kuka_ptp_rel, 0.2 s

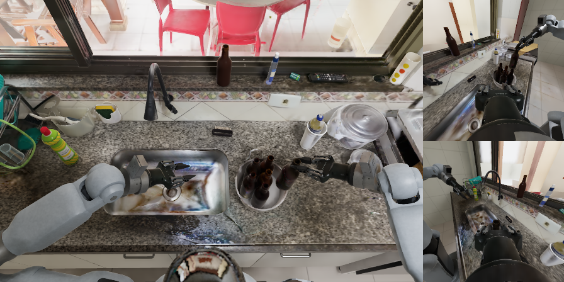R joints -145 9 125 108 65 -32 -62, 408 -301 346, 46 73 -51, 85 -53 0, 27. L joints 111 12 -88 -131 -103 41 7, 390 54 324, 40 -72 -57, -86 -50 2, 40. Camera 0 -4 1151, 52 -2 -85, -1 -100 1

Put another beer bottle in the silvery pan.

R: PTP_REL {A1 -0.43, A2 0.27, A3 -0.78, A4 0.82, A5 -0.02, A6 1.31, A7 0.70}
R: GRIP(0.0)
L: PTP_REL {A1 -4.91, A2 0.72, A3 5.30, A4 0.00, A5 -0.27, A6 -1.19, A7 0.37}
L: GRIP(41.2)
